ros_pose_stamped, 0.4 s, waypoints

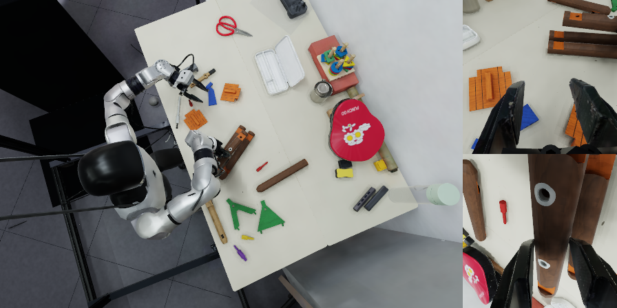R 287 19 83, 47 -31 -83, -41 76 -51, 30. L 288 252 122, 60 -71 -37, -76 -65 0, 42. Camera 240 -160 1040, 7 17 -98, 93 -37 0
right_pose: {position: {x: 0.2874, y: 0.0192, z: 0.0826}, orientation: {x: -0.268, y: 0.918, z: -0.224, w: 0.189}}
right_gripper: {position: 0.0297}
left_pose: {position: {x: 0.2877, y: 0.2524, z: 0.1217}, orientation: {x: 0.752, y: -0.344, z: 0.510, w: 0.237}}
left_gripper: {position: 0.0417}

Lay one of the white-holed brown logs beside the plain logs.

right_pose: {position: {x: 0.2789, y: 0.0668, z: 0.0728}, orientation: {x: -0.302, y: 0.909, z: -0.214, w: 0.192}}
right_gripper: {position: 0.0168}
left_pose: {position: {x: 0.2877, y: 0.2525, z: 0.1218}, orientation: {x: 0.752, y: -0.344, z: 0.510, w: 0.237}}
left_gripper: {position: 0.0433}
